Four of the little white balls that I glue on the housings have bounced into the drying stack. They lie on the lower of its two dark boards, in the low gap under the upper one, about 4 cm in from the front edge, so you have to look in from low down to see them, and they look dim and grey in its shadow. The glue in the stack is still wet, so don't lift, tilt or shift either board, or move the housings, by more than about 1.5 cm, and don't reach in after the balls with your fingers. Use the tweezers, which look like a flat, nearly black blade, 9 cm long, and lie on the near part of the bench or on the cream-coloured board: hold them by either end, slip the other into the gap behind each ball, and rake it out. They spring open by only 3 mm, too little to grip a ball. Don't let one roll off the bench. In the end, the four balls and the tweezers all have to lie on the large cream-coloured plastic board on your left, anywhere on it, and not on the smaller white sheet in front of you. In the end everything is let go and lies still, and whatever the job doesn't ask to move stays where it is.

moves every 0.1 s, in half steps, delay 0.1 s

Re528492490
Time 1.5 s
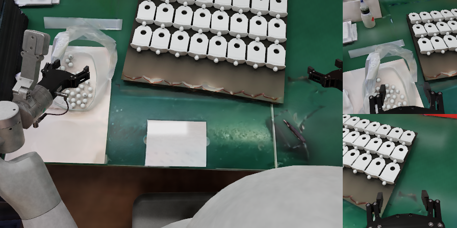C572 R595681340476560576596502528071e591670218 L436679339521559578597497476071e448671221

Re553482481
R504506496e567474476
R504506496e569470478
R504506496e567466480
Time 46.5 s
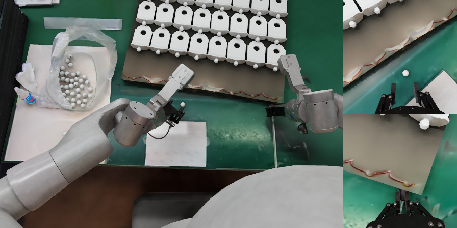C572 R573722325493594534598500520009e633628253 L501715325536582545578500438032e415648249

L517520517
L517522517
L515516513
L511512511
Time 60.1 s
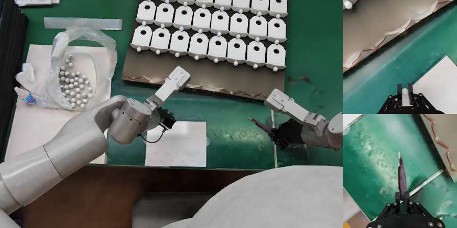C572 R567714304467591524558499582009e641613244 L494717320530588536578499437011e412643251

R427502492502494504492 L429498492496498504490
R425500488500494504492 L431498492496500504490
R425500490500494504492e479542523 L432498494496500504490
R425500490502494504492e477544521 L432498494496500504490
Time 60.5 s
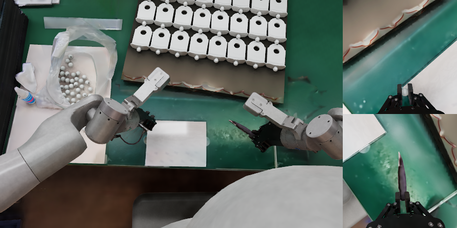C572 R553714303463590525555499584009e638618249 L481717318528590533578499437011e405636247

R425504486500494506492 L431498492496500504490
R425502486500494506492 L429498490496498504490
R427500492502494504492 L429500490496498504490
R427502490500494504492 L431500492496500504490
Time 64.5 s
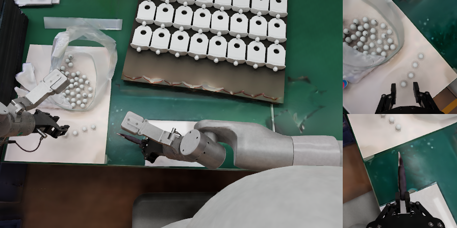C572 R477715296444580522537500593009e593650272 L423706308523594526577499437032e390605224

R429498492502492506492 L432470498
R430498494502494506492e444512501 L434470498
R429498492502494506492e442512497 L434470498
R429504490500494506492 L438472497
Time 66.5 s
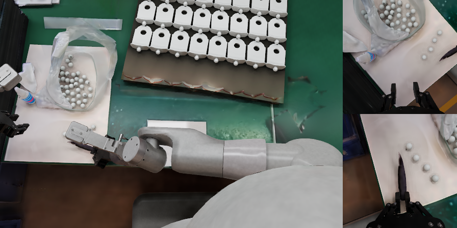C572 R442722293438576519529500596009e561653271 L400695306522594527578500437032e390598218

hold
hold
R498500498500498502516
R498500500500498502516
R502502502500500500514
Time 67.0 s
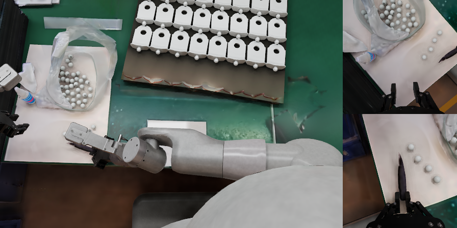C572 R442722292437575518528501596015e561653271 L400695306522594527578500437032e390598218

hold
hold
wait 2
R506478498
R510458495
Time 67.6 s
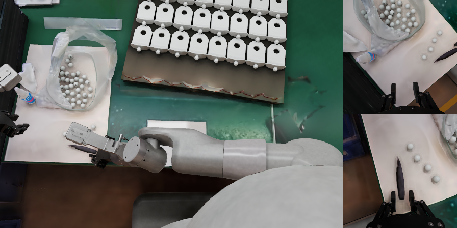C572 R442721292437576518529500596024e562653271 L400695306522594527578500437032e390598218

R520444497
R532444492
R543452490
R547458487
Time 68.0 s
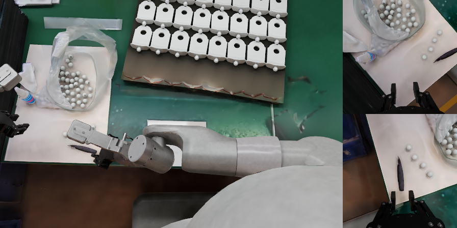C572 R447711291437576518528500596024e568653273 L400695306522594527578500437032e390598218

R547466489
R545470487
R528484492
R510494497
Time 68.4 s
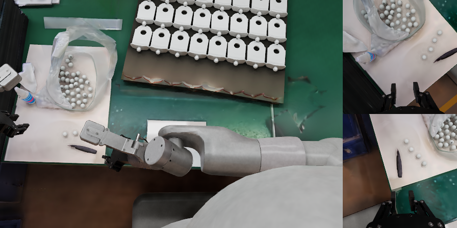C572 R456705288437576519528500596024e577653273 L400695306522594527578500437032e390598218

hold
hold
hold
hold
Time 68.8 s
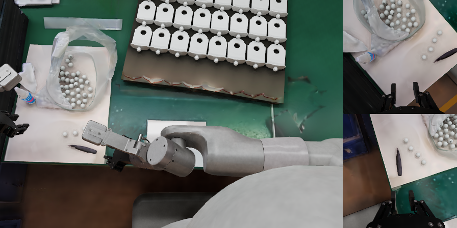C572 R456704288437576518529500596024e578653273 L400695306522594527578500437032e390598218

hold
hold
hold
hold
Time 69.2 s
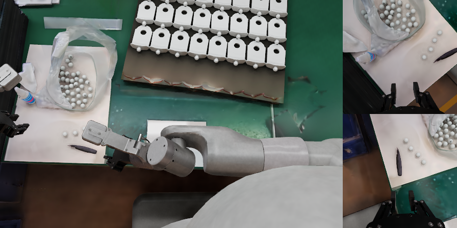C572 R456704288437576518529500596024e578653273 L400695306522594527578500437032e390598218

hold
hold
hold
hold
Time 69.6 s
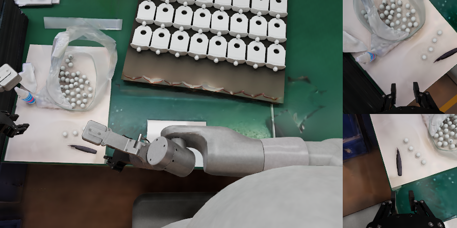C572 R456704288437576518529500596024e578653272 L400695306522594527578500437032e390598218

done
